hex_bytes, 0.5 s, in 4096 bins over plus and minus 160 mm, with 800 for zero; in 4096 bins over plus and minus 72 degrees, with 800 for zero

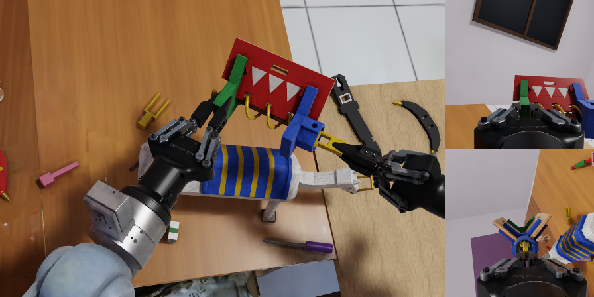R 237 589 228, -83 24 50, 11 95 -28, 7. L 89 610 297, 52 10 85, 83 -27 -48, 14. Camera 872, 13 93 35, 99 -14 0

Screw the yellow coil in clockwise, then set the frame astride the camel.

7FF804801800800800B1F800800800800800800FFF
